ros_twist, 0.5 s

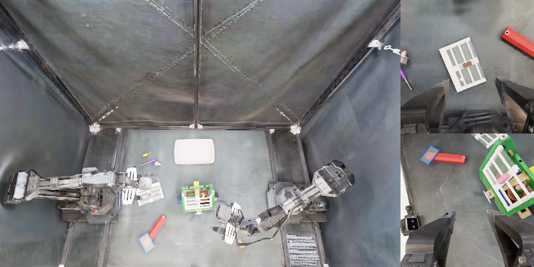R -110 -74 212, 12 70 -70, 93 -34 -17, 40. L 25 245 169, 0 -35 -94, -100 -1 0, 61. Camera -208 8 1243, 44 -2 -90, 0 -100 3

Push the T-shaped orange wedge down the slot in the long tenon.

right_twist: {linear: {x: -0.085, y: -0.051, z: -0.035}, angular: {x: -0.19, y: -0.06, z: -0.36}}
right_gripper: {position: 0.041}
left_twist: {linear: {x: 0.001, y: 0.000, z: 0.001}, angular: {x: 0.00, y: 0.00, z: 0.00}}
left_gripper: {position: 0.062}
